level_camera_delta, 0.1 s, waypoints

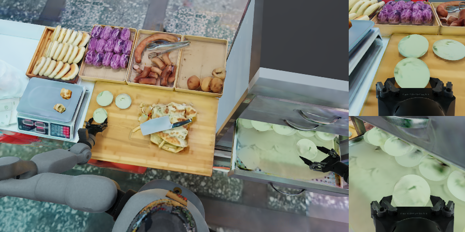R 591 970 179, -37 71 60, 85 0 52, 86. L -437 1224 426, 5 57 82, 100 0 -6, 77. Camera 1254, 0 94 34, 100 0 0

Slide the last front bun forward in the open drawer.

R500499501501500500494 L500499500500501500498
